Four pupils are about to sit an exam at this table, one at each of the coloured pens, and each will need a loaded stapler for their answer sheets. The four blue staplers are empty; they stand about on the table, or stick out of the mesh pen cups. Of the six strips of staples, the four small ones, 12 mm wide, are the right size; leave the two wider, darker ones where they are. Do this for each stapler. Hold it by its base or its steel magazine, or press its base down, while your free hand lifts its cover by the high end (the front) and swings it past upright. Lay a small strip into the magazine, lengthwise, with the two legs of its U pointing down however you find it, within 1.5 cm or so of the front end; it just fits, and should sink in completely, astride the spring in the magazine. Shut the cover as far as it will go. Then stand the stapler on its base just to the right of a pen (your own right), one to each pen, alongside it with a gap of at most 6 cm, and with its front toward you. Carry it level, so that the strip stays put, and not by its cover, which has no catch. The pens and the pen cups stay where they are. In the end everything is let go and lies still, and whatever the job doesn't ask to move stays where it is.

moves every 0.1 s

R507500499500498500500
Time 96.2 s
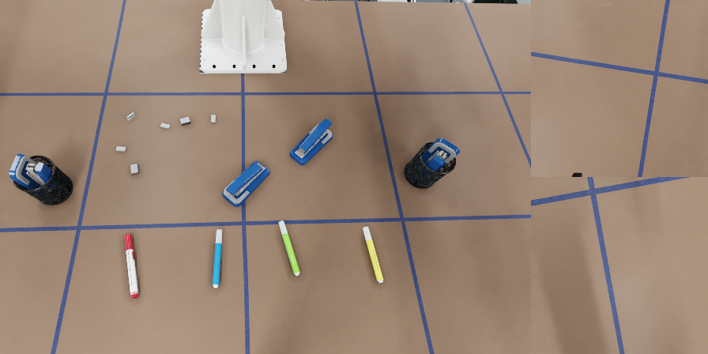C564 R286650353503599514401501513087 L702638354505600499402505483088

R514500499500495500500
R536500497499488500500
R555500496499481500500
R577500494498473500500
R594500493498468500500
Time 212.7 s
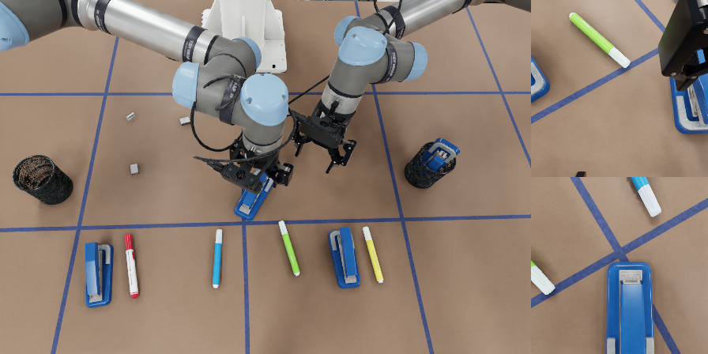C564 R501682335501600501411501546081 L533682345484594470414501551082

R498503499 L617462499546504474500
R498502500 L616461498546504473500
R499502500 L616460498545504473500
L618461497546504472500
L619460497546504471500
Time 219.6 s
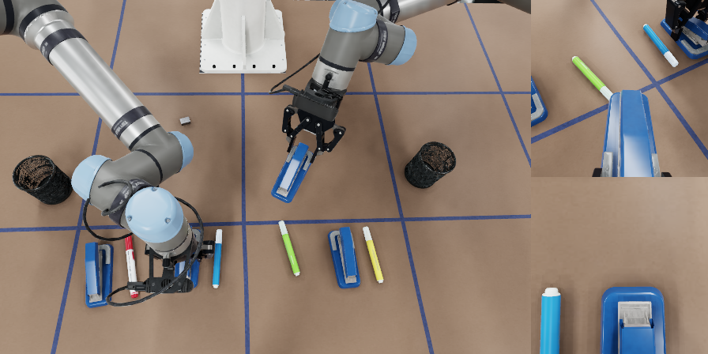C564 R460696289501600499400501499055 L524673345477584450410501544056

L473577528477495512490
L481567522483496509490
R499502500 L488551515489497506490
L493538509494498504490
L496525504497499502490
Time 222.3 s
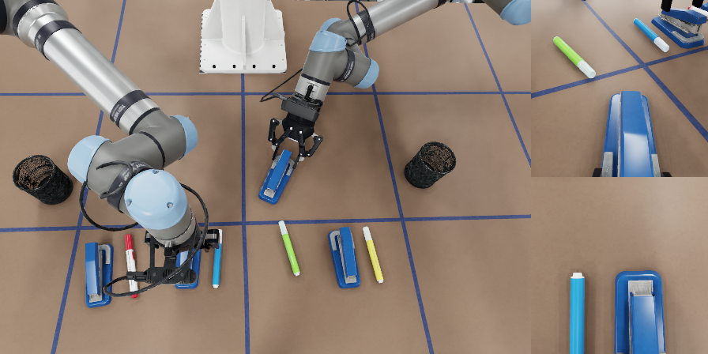C564 R464684294501600502400501501066 L518695352471571435408500540056

R556474563512514499490
R569483576514516498486
R578486584515517498500
R581489587516517497500
R582490588516517497500
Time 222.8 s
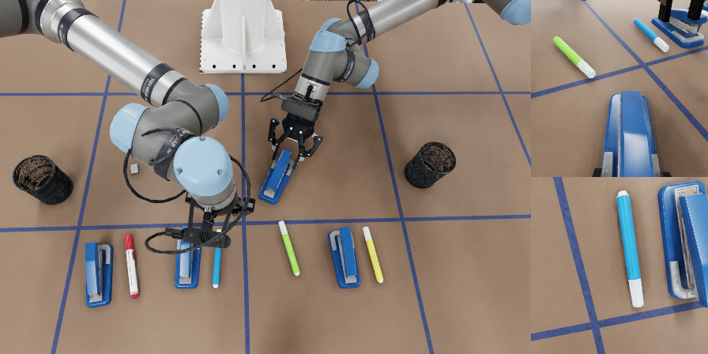C564 R481679313504599514401501516045 L518695352471571435408500540056

R582491588516517497500
R582491588516517496500
R577492583514516496500
R572492577513516496500
R557493561510512496500
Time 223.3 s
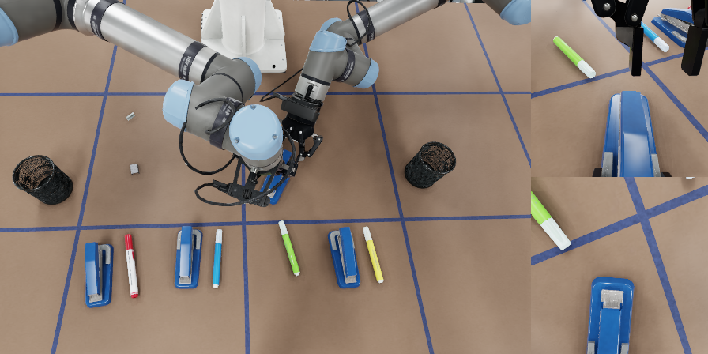C564 R507676341512595529406501535045 L518695352471571435408500540056

R544495547508509497500
R528496530505506498500
R517497518503503499500
R509499509
R505499504
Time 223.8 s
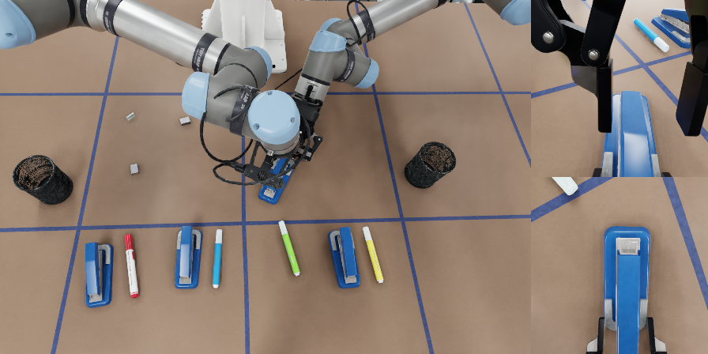C564 R516675350516593533409501540045 L518695352471571435408500540056

R503500502
hold
hold
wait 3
R500507500498500501492
R500514500495500502492
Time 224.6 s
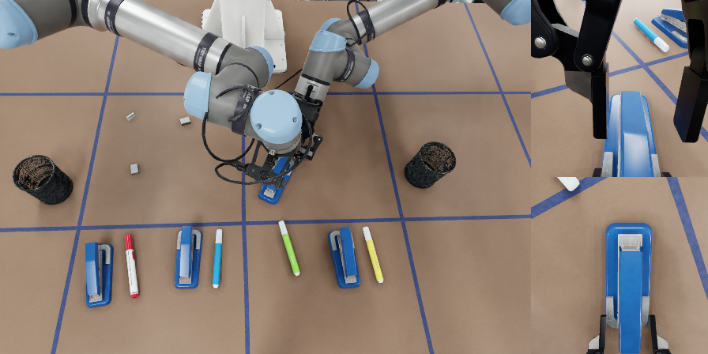C564 R517676350516593533409501541045 L518695352471571435408500540056

R500526500491501504492
R500536501489501505490
R500535501490501504500
R498530500493500503500
R498521500496500502500
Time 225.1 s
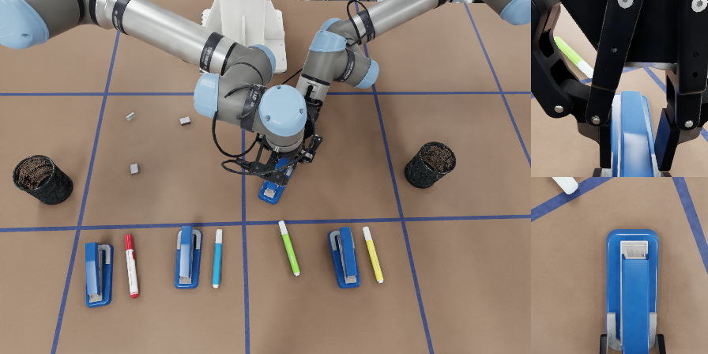C564 R517684351512596524409501541036 L518695352471571435408500540056

R498513500
R498508500499500501464
R498504500499500501464
R498502500500500500464
hold
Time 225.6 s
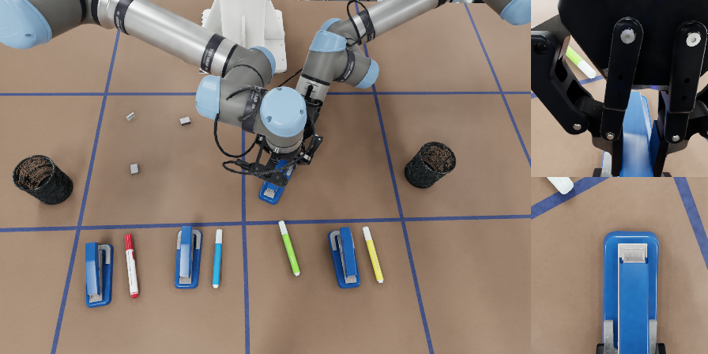C564 R517686351511597523409501541025 L518695352472570435408500540056

R499494498501500499475
R498489497502500499475
R496479493503500499475
R494470489504500498490
R492465482505500498490 L501502500
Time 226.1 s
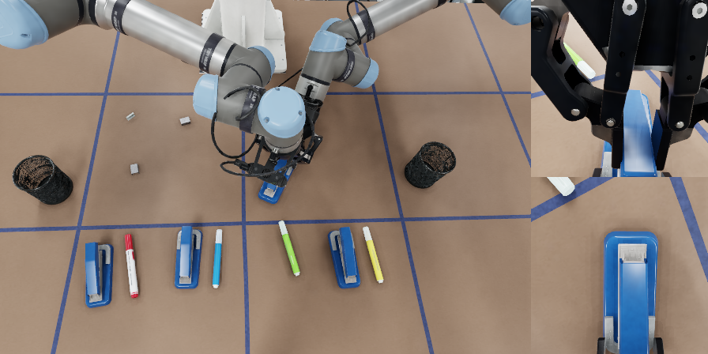C564 R516683350512596525409501541025 L518695352471570435408500540056

R489462477506500497490 L501502500
R487464471506500497490 L501502500
R485466467506500497490 L502502500
R484471463505500497490 L502502500
R483476460505501498490 L502502500
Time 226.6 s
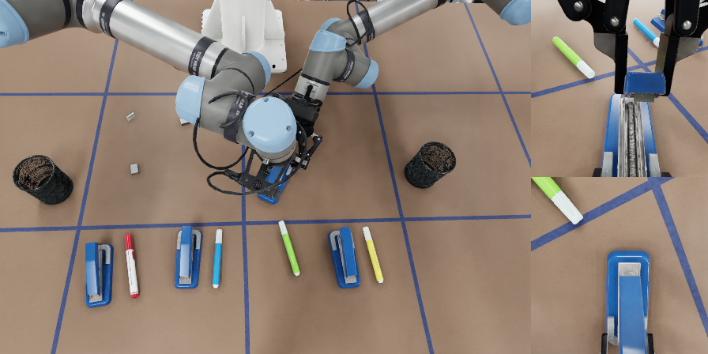C564 R513673342515594531409501540025 L517695352471571435408500540056

R482483459503501498490 L502502500
R482487459 L502502500
R482492459 L501502500
R483495460 L501502500
R483500461 L501502500
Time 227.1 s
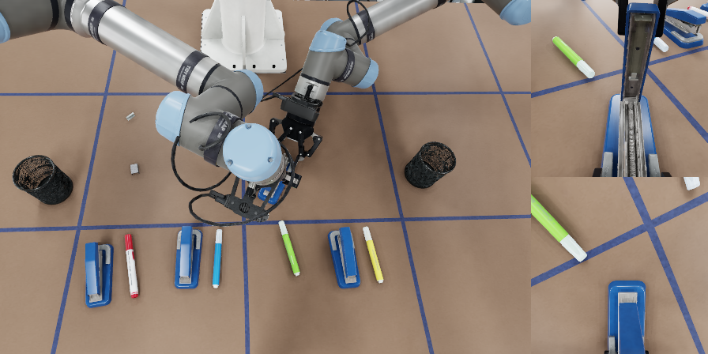C564 R508670331516593533409501541025 L517695352471571435408500540056

R484503463 L502502500
R485507466 L502502500
R486509467 L502502500
R488511471 L502502500
R489512475 L502502500
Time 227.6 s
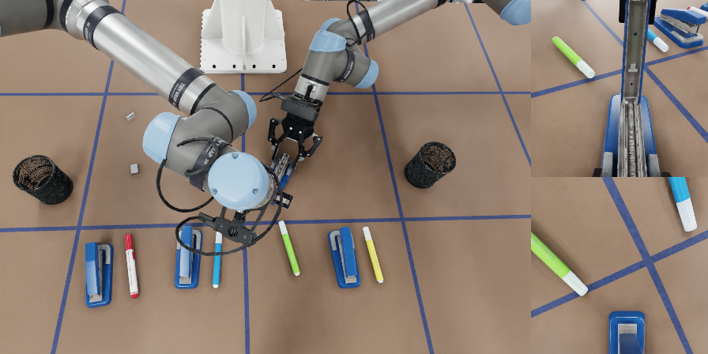C564 R503673321516593533409501541025 L517695352471571435408500540056

R492509482500500500525 L501502500
R495505488500500500525 L501502500
R499488497500500500525 L501502500
R502471504500500500525 L502502500
R504457509500500500519 L502502500
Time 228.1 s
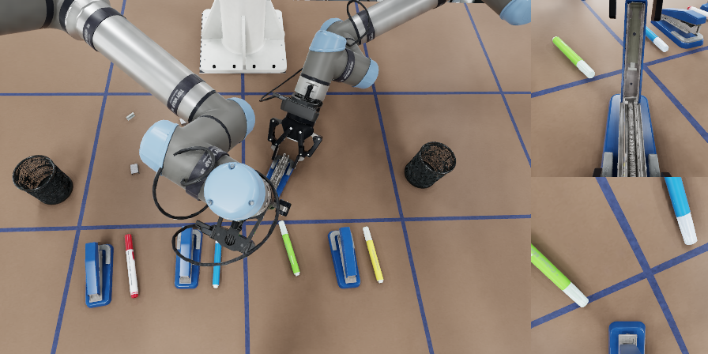C564 R502674319516593533409501541046 L517695352471571435408500540056

R505449513 L502502500
R497460514499498501500 L502502500
R490473515497496501500 L502502500
R473489522493491503500 L501502500
R458501529489487504500 L501502500
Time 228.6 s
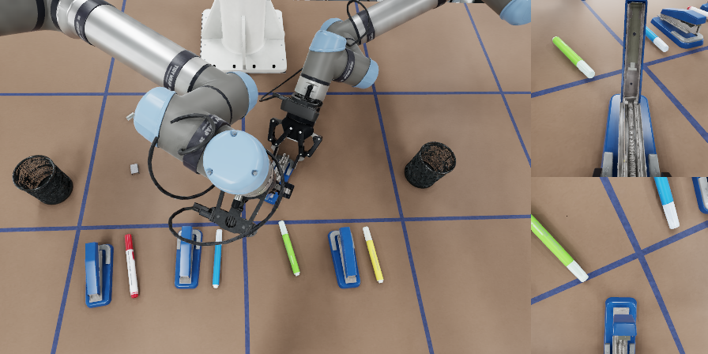C564 R501662323514594531407501538050 L517695352471571435408500540056

R440511542485481505500 L502502500
R427517552481476505500 L502502500
R417519558478473505490 L502502500
R412520561476471504490 L502502500
R409520563475470503490 L502502500
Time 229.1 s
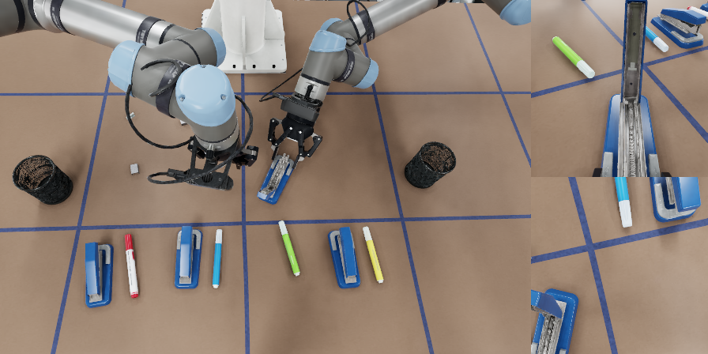C564 R480668338504599514401502514046 L517695352471571435408500540056

R408519564475470502490 L501502500
R407519565475469500500 L501502500
R407519566474469498500 L501502500
R408518566474469496500 L502502500
R409518565475469494500 L502502500
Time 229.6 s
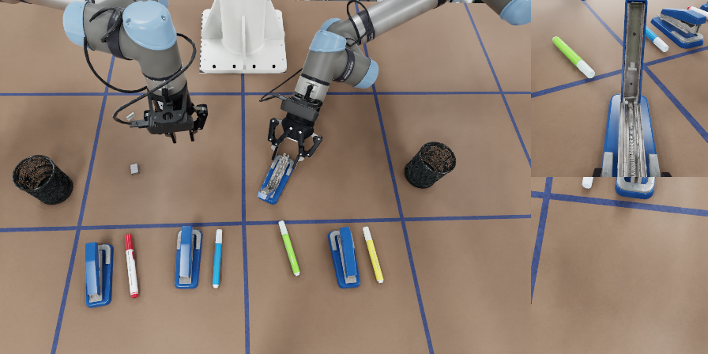C564 R452676358503599488402501481040 L517695352471571435408500540056

R410516565475469493500 L502502500
R410516564476469491500 L502502500
R411515564477470490500 L502502500
R411515564477470488500 L502502500
R418513560480472488500 L501502500
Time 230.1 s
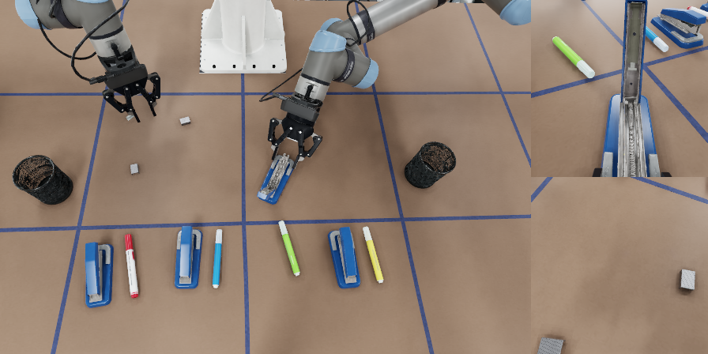C564 R425682378520592467413501450040 L517695352471571435408500540056

R424511555482474488500 L501502500
R439508543486480491500 L501502500
R452506532489485493500 L502502500
R468503520493490495500 L502502500
R480502512496494497500 L502502500
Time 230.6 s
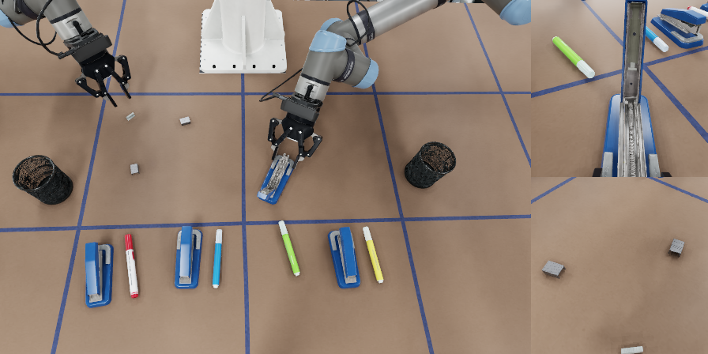C564 R409685391536584460425500434040 L517695352471571435408500540056

R489501506498497499500 L502502500
R494501503 L502502500
R497500501 L502502500
R498500500 L501502500
L501502500
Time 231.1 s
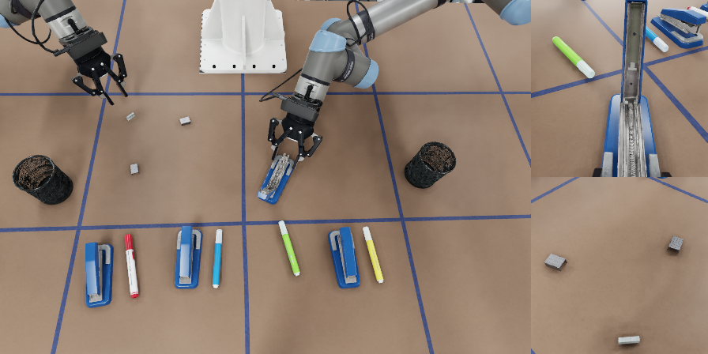C564 R407685392537584460426500432040 L517695352471571435408500540056

L501502500
L502502500
L502502500
L502502500
R502503498 L502502500
R504505497500499499500 L502502500
R507513493500497499500 L502502500
R510520490500496499500 L501502500
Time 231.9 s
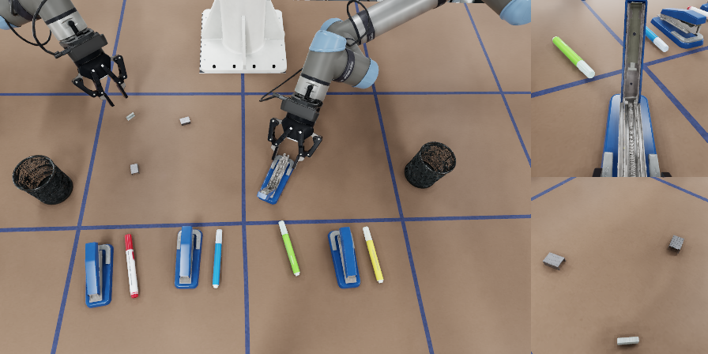C564 R407687391537584460427500432040 L517695352471571435408500540056

R512524488500495500500 L501502500
R513526487500495500500 L501502500
R512523488500496500500 L502502500
R510519490 L502502500
R508514493 L502502500
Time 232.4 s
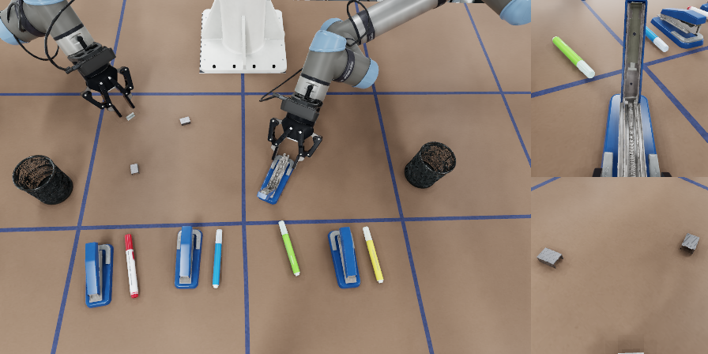C564 R410694388539584462430500428040 L517695352471571435408500540056

R506510495 L502502500
R504506497 L502502500
R503504498 L502502500
R502502499500500500460 L501502500
R501502499500500500460 L502502500
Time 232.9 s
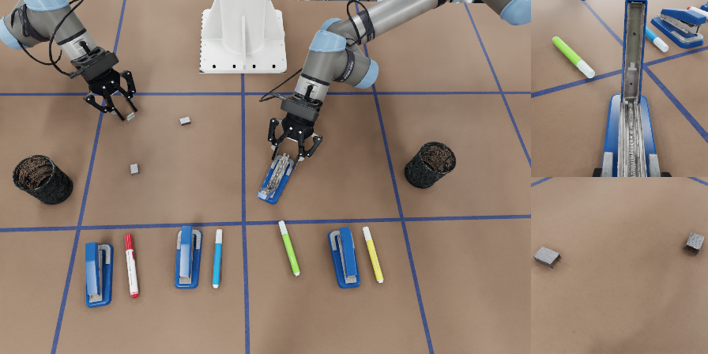C564 R411695387539584462431500428040 L517695352471571435408500540056

R501501499500500500460 L501502500
L502502500
R500500500500500500473 L502502500
R500500500500500500477 L502502500
R500500501500500500477 L502502500
R500500501500500500477 L502502500
L501502500
L501502500
L501502500
L502502500
R500496501 L502502500
R499492500 L502502500
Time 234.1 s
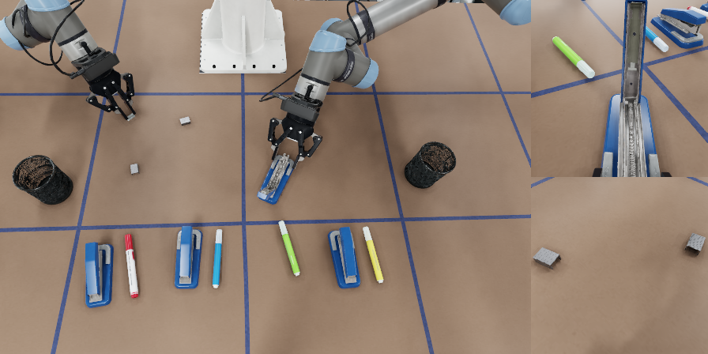C564 R412695387539584462431500428023 L517695352471571435408500540056

R499487500505500505490 L502502500
R499482500509500510490 L502502500
R499482499517500518490 L502502500
R499484499524500525490 L501502500
R500486499530501530490 L501502500
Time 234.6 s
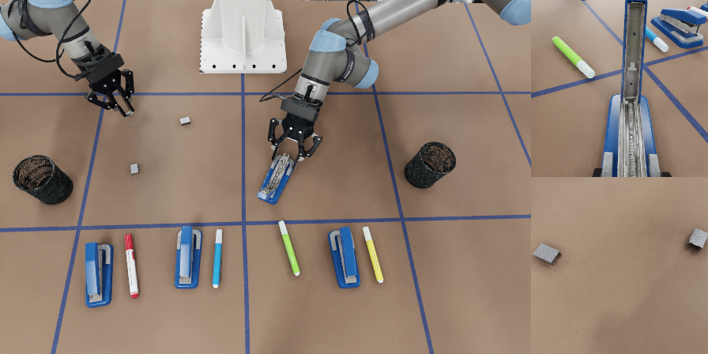C564 R411692387527592473431499428023 L517695352471571435408500540056

R500487499533501534490 L501502500
R499489499535501536490 L502502500
R499490499536501536490 L502502500
R500492499536501536490 L502502500
R501493499535502535490 L502502500
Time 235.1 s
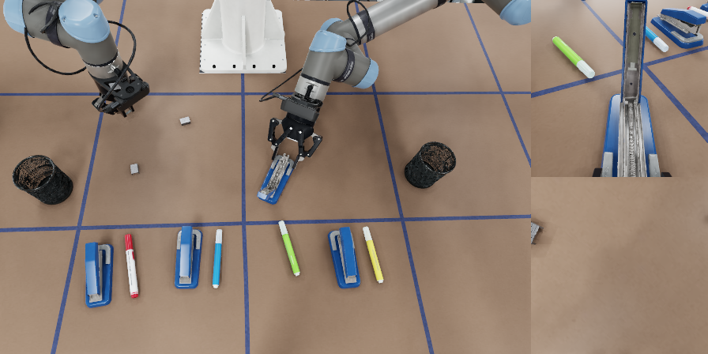C564 R411691387490599508431499427023 L517695352471571435408500540056

R502496499533502534490 L502502500
R502498499531502532490 L501502500
R503504499525501525490 L501502500
R502509499518501518490 L502502500
R502512499512501511490 L502502500
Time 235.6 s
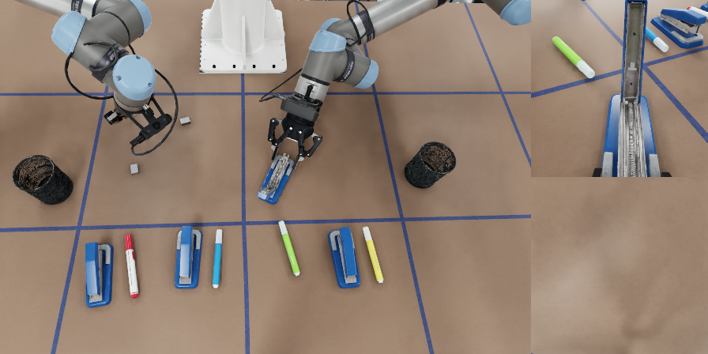C564 R411692387462585536431500428023 L517695352471571435408500540056

R501514499506501506490 L502502500
R501511499503501503490 L502502500
R500509499 L502502500
R500505499 L502502500
R501503499 L501502500
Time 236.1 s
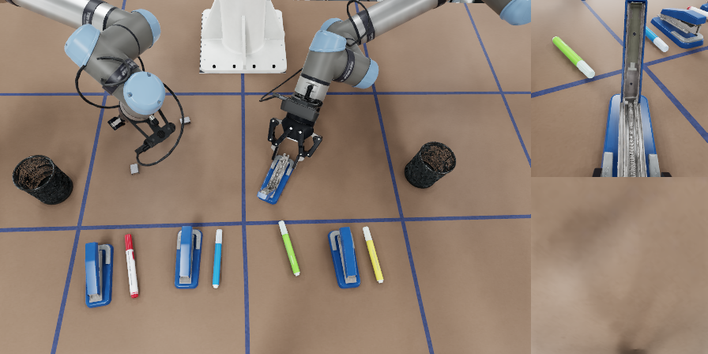C564 R411695386459582539430500428022 L517695352471571435408500540056

R501502500500500500515 L501502500
R501501500500500500515 L502502500
R501500500500500500515 L502502500
R500500500500500500515 L502502500
R500500500500500500512 L502502500
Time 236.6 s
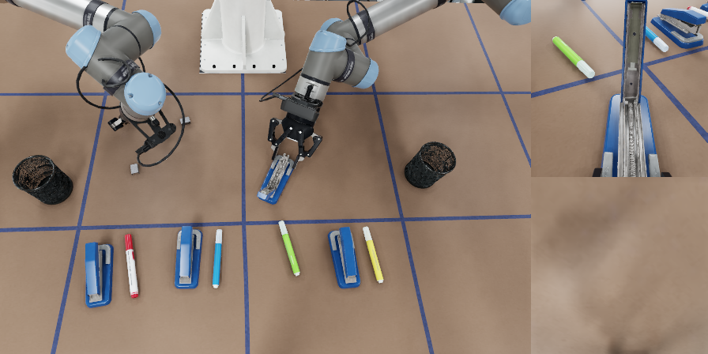C564 R411696386459582540430500428037 L517695352471571435408500540056

L502502500
L501502500
L501502500
L502502500
L502502500
L502502500
L502502500
L502502500
L501502500
R500497500 L501502500
R500494500 L501502500
R500488500500504499500 L502502500
R500483500499507499500 L502502500
R499480499497520498490 L502502500
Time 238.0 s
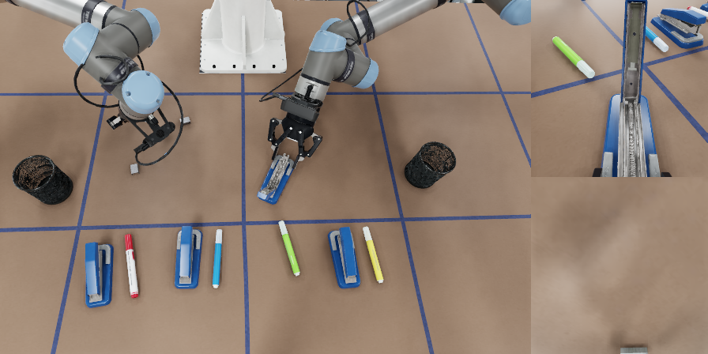C564 R412694387460582540429500429037 L517695352471571435408500540056

R499480499496532497490 L502502500
R499484499493547496490 L502502500
R499488498491559495490 L502502500
R498491498489567496500 L501502500
R498492498489571497500 L501502500
